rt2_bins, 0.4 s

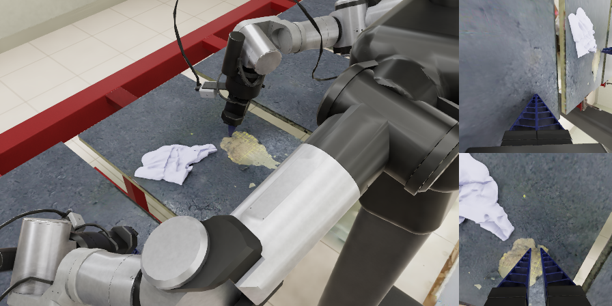R 411 16 25, 24 10 -96, 40 -92 0, 21. L 324 430 19, 21 -55 -81, -8 -84 54, 1. Camera -90 595 745, 45 -52 -73, -75 -66 0

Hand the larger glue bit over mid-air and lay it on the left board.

0 129 128 124 128 127 128 206 128 128 128 128 128 128 225
